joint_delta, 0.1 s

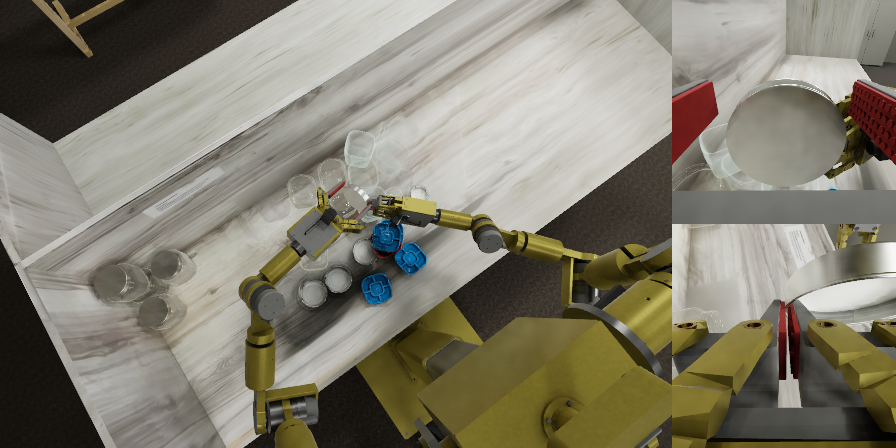R joints -98 88 -133 106 43 -5 54, 533 -29 233, 69 71 10, 6 -19 98, 2. L joints -118 -86 124 -95 -73 53 46, 538 -18 311, 19 -96 -19, -98 -19 2, 82. Camera 333 186 1257, 18 -12 -98, -57 -82 0

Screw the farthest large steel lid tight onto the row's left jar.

R500500500500500500500498 L504491503517500494514501
